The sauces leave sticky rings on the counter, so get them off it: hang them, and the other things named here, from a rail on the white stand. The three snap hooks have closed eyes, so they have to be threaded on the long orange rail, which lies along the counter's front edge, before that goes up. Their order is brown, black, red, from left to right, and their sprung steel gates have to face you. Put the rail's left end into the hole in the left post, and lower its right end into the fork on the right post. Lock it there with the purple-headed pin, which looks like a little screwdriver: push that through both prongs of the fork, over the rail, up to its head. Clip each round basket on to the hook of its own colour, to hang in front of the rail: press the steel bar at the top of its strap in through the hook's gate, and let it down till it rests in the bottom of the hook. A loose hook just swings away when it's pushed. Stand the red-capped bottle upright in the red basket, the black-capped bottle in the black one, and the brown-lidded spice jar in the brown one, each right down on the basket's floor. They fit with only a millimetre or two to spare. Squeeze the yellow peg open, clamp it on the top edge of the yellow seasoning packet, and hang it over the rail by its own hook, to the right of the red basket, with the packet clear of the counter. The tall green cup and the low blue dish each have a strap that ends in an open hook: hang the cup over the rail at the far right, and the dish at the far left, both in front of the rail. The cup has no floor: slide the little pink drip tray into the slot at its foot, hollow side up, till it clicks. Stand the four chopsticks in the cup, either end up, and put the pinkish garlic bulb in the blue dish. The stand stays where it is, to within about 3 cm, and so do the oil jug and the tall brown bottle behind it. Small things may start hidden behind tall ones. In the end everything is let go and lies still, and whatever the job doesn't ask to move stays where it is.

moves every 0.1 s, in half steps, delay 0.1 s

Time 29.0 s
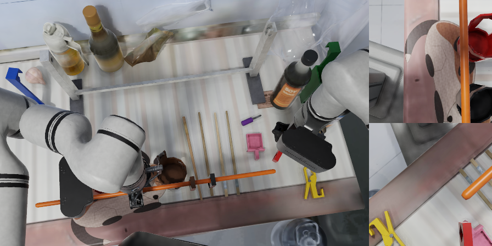C572 R561690296496599487405501532010e585614259 L476684272495600496486504599010e435618293

R507470467488424502492
R497472466488426502492
R472480474492450501492
R457488480496476501492
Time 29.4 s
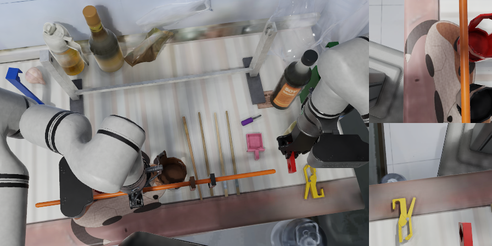C572 R560685291503598480400501491010e582612261 L476684272495600496486504599010e435618293

R468496489498488500492
R489498496
hold
hold
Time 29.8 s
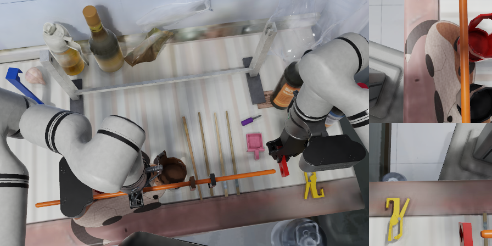C572 R556685290503598480401501486010e579612262 L476684272495600496486504599010e435618293

hold
R484500498498500502492
R467502497499500506492
R457502496
R455500495
R436498493
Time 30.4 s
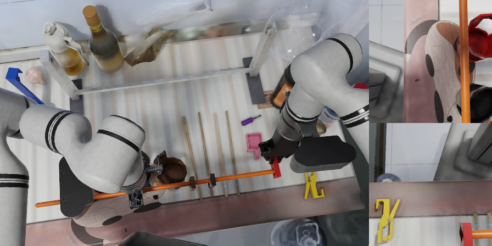C572 R549685289501598479401499487010e576612263 L476684272495600496486504599010e435618293

R420498490
R426500491
R440500491
R467500495500500500518e480488503
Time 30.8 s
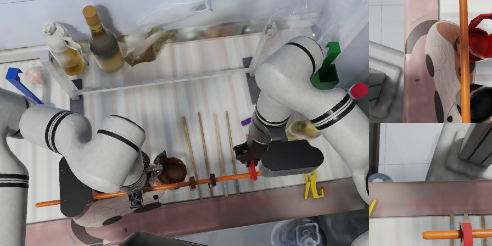C572 R536684287501598479401499487010e570612265 L476684272495600496486504599009e435618293

R486498498500500502518e492486499
R498498502500500500514
hold
hold
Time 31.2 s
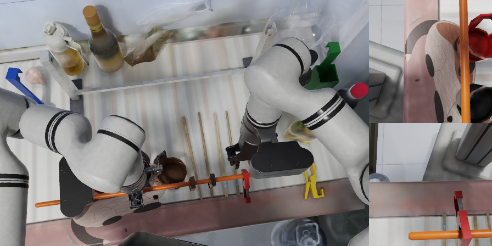C572 R534684287501598479401498486026e568611266 L476684272495600496486504599010e435618293

hold
hold
hold
hold
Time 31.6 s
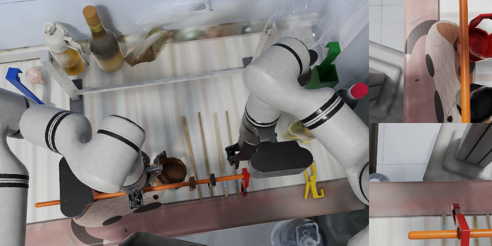C572 R534684287501598479401498486026e568611266 L476684272495600496486504599010e435618293

hold
hold
hold
hold
